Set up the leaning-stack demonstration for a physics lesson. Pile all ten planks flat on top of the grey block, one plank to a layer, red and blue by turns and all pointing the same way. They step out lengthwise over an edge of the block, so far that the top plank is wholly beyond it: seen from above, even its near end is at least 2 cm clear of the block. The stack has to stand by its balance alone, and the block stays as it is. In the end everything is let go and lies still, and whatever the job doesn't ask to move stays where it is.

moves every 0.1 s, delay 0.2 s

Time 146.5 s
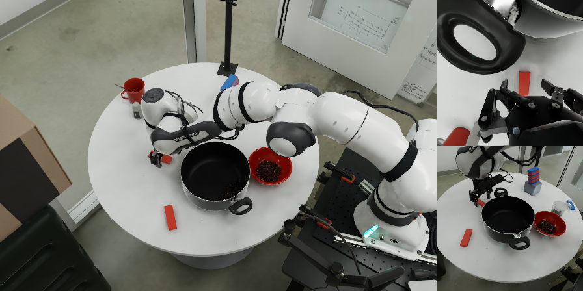C556 R452806450499600500465500406088e553692408

R501498501
R501497501
R501498500
hold
hold
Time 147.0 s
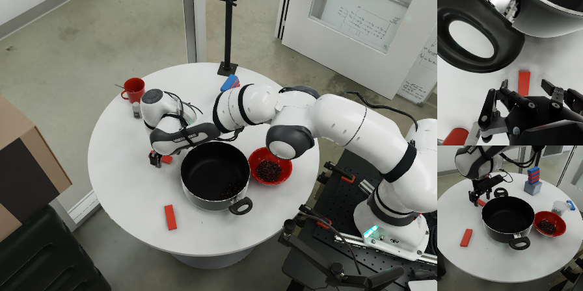C556 R452807450499600500465500406088e553694407

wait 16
R499501501
R498503501
R498503501
R498503501
R498503501501500500460
R498503501501500500460
R498503501501500500460
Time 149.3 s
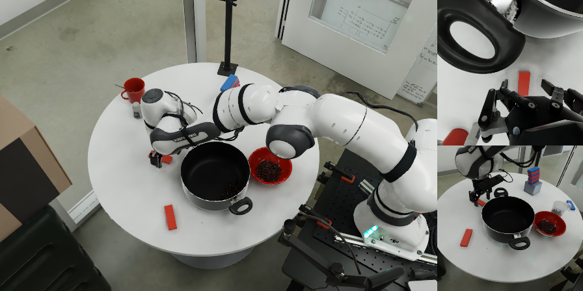C556 R452807450500600499465499406088e553694407

R498503501501500500460
R498503501501500500460
R498503501501500500460
R498502501501500500460
R498501501501500500466
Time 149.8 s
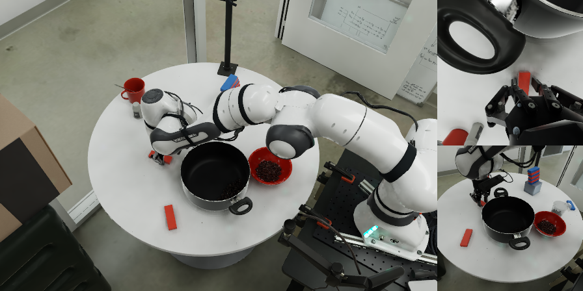C556 R452807450500600499465499406039e553694407

R499501501501500500471
R500501501501500500471
R500501501501500500471
hold
hold
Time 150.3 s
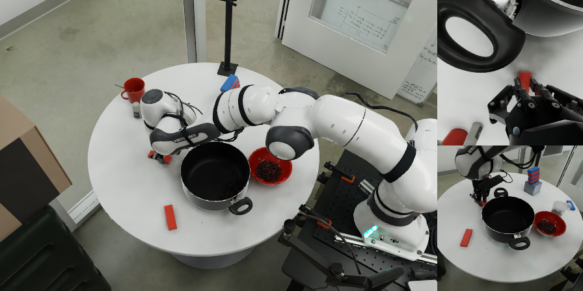C556 R451807450499600500465499406029e553695407

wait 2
R501489501
R501477501
R501455501
R501434501
R505418499
R511410497
R516432495498500497490
R524436499498501496490
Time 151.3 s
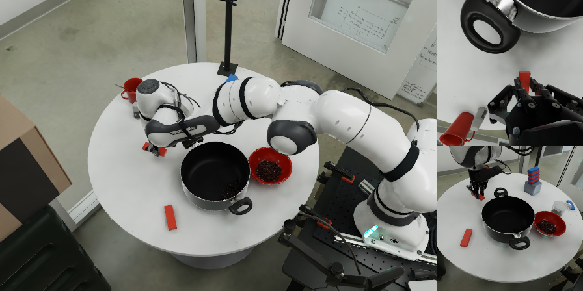C556 R447793452496600502466500406029e554687407

R531438504498501497490
R536447511498494497490
R541452515498487497490
R545463518498480497490
R546472519498476498490
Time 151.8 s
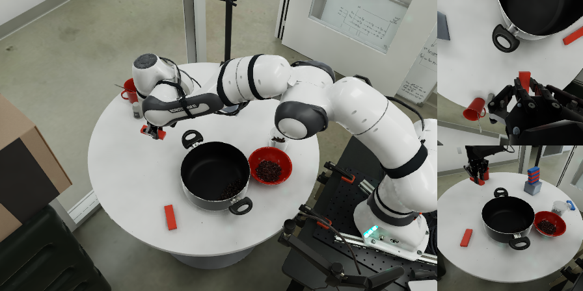C556 R450771455497600502468501405029e557670407

R547480519498474498490
R548483519497473499490
R538486513498479500490
R537486514498479501490
R537485515498478501490
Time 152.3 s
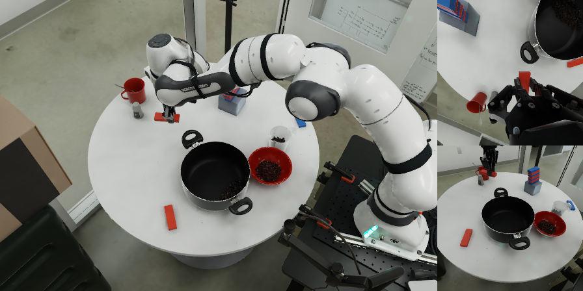C556 R462764466500600502492502400029e562661411

R531486510499481501490
R534485514499480502490
R535485517499478502490
R531486512499481502490
R533486515499480502490
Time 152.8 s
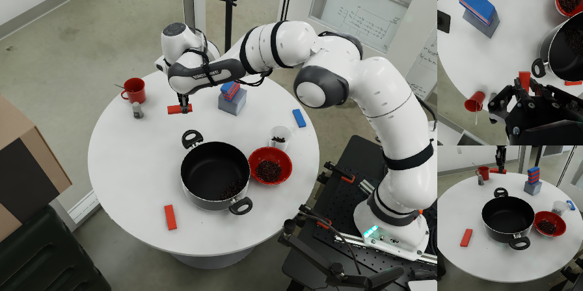C556 R474762476501600501517501401029e568655416

R535485517499478502490
R530486512499480502490
R532485515499480502490
R533485517499478502490
R528486512500481502490
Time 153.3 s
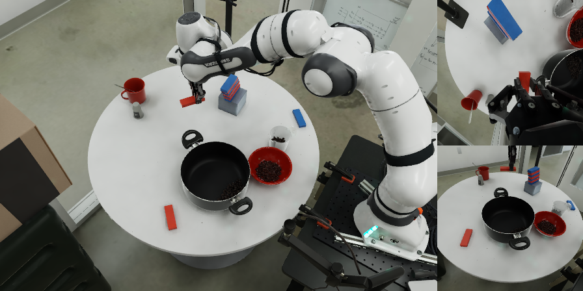C556 R485761486502600500539500408029e574652421

R531486514499480503490
R533485516499478503490
R528486512500481503490
R531485515500480502490
R532485517500478502490
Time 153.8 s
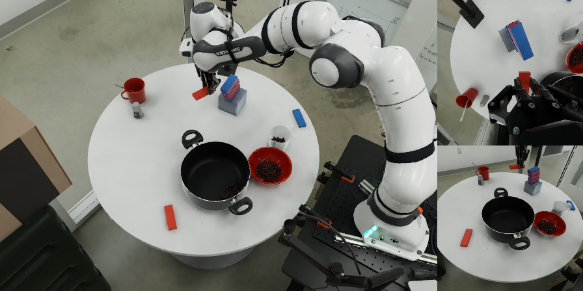C556 R494759495502600500558499418029e579650424

R527486512500480502490
R529486513500480502490
R528486513499480502490
R526486511499481502490
R523491508499483502490
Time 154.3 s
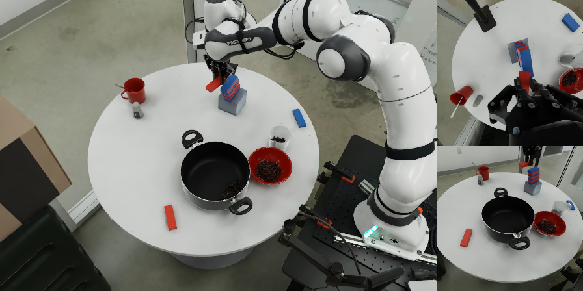C556 R505757506501600500576499435029e584649428

R520495505500485502490
R515498501500487502490
R510499498500490502490
R505501495500493502490
R502502494500495502490
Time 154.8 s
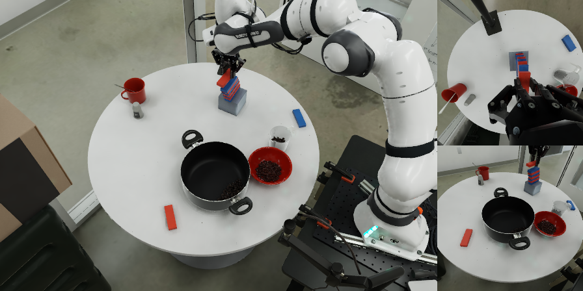C556 R513757512502600500586498448029e588649431

R500504494500496503490
R499506494500497503490
R499507495500497503490
R499507495500498503490
R498503496500498503490
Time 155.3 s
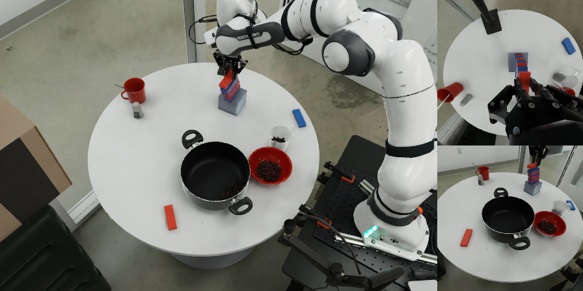C556 R514759512502600499587498451029e588649431

R498500496501498503490
R498498496501498503490
R499496496501498503490
R499496495500498503490
R499496495500498502490
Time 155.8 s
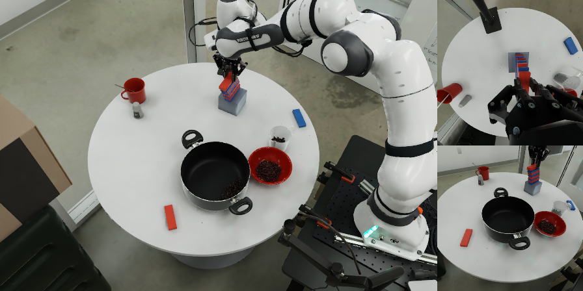C556 R514761512502600499587498451029e588650432

R500496495
R502496496
R502495496
R503495497
R502496498
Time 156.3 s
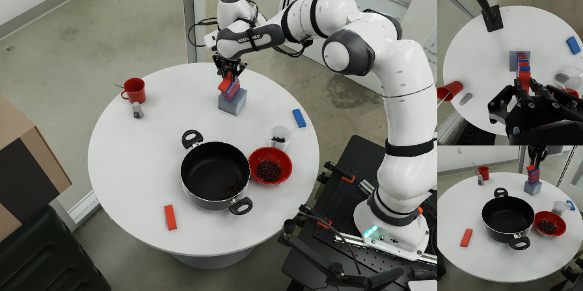C556 R513762512500600499588500453029e589649432

R501498499
hold
hold
R500502501
R499501501
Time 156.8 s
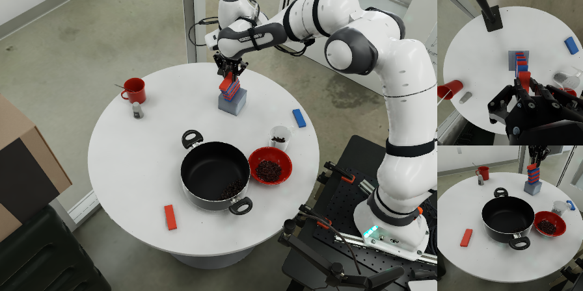C556 R514760511500600499588500453029e590648431

R499501502
R499501502
R499501502
R499501502
R499501502
R499501502
R499501502
R499501502
R499501502
R499504502
R499507502
R498506502
R498505502
R497503503
R497502503
R497501503
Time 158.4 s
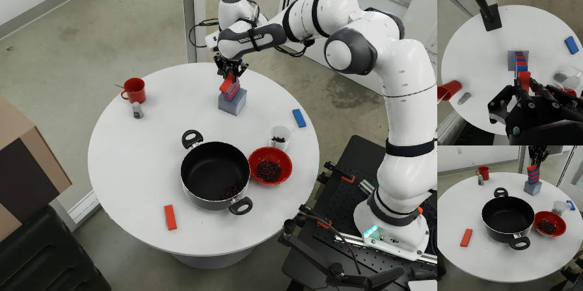C556 R515761511500600499588499453029e590648431

R498501502
R498502502
R498502501
hold
hold
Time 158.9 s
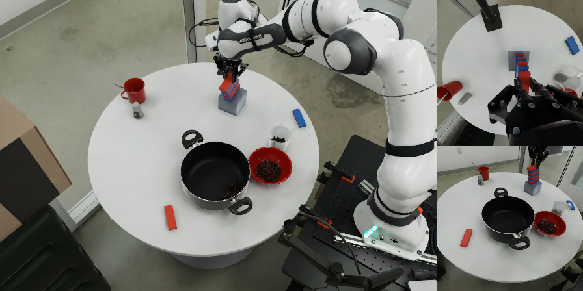C556 R514762511500600499588500453029e589649432

hold
hold
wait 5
R501499500500500500535
R501499500500500500535
R501499500500500500535
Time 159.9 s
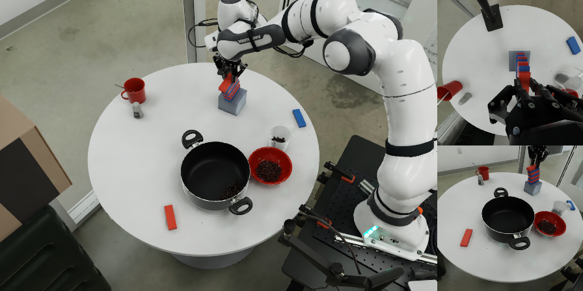C556 R514762511500600499588500453029e589649432

R501499500500500500526
R501499499500500500516
R501499499500500500507
hold
hold
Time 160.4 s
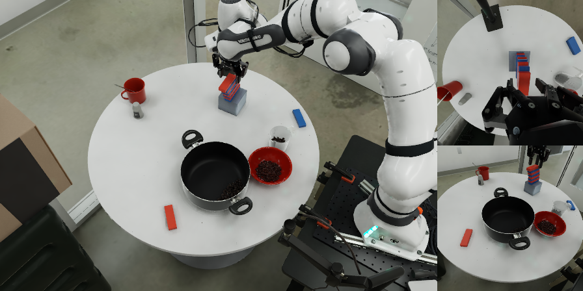C556 R514762511500600499588500453064e589649432

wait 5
R501486499500500500511
R501474499500500500511
R513465497500497500522
R526462493499494500513
R541478488498490499512
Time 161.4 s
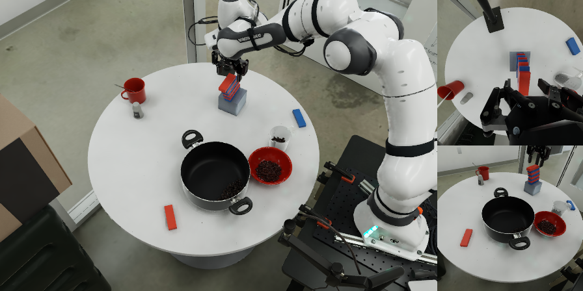C556 R513759512499600501588501453075e590648431

R551495484497488499500
R554510481497486499500
R541514483497489500500
R538516483498489501500
R538515483499488501500
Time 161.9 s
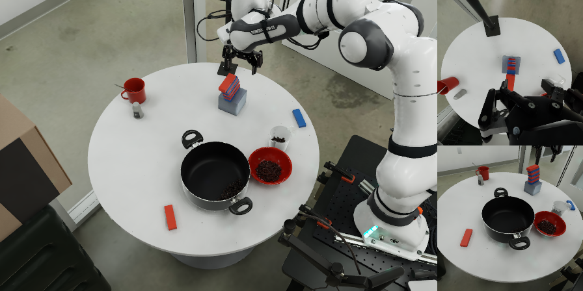C556 R527753512501600501593500463088e596639428

R541515483499486501500
R535511485499489501500
R537511486499488501500
R538511486500488501500
R542513485500486501500
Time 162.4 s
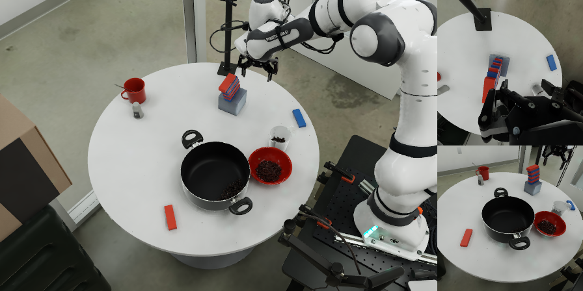C556 R541760509501600500597499475088e602636427

R535511486500489501500
R536511486499489501500
R537511487499488501500
R541513487500486501500
R534510489500489501500
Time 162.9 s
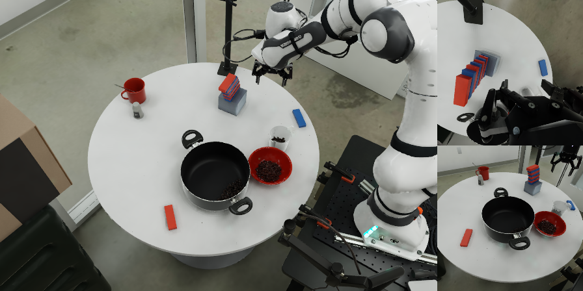C556 R554766507501600500599499488088e608633427

R535511488500488501500
R536511488500488501500
R539513487500486501500
R532510489500489501500
R532514489499487501500
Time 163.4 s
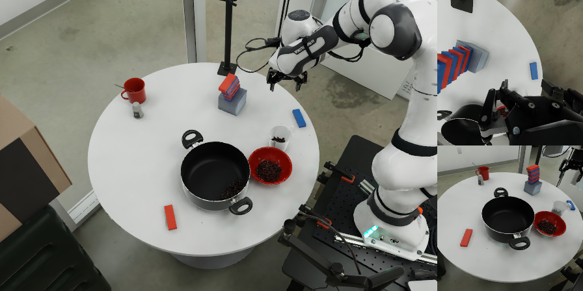C556 R569772505501600500600499502088e613632427

R531518490499485501500e526503508
R530521490500484501500e529505510
R526530492500488502500
R522539494499493503500
R516547495499496503500
